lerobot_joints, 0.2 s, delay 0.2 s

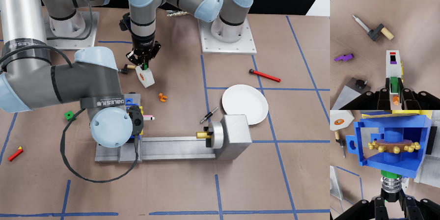R joints 105 -54 69 -74 -99 281, 536 -140 136, -48 -27 -83, 86 2 -51, 27. L joints -127 -96 -120 -54 90 110, 291 -13 107, 0 0 -100, -54 84 0, 15. Camera 869 17 792, -49 6 -87, 2 100 5
{"right_j1.pos": 104.6, "right_j2.pos": -53.9, "right_j3.pos": 69.0, "right_j4.pos": -73.7, "right_j5.pos": -98.7, "right_j6.pos": 281.4, "right_grip.pos": 31, "left_j1.pos": -127.2, "left_j2.pos": -95.8, "left_j3.pos": -120.0, "left_j4.pos": -53.8, "left_j5.pos": 90.4, "left_j6.pos": 109.9, "left_grip.pos": 17}

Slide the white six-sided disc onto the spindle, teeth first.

{"right_j1.pos": 105.3, "right_j2.pos": -54.1, "right_j3.pos": 69.1, "right_j4.pos": -74.4, "right_j5.pos": -98.3, "right_j6.pos": 281.9, "right_grip.pos": 0, "left_j1.pos": -127.2, "left_j2.pos": -95.8, "left_j3.pos": -120.3, "left_j4.pos": -53.3, "left_j5.pos": 90.4, "left_j6.pos": 109.9, "left_grip.pos": 0}
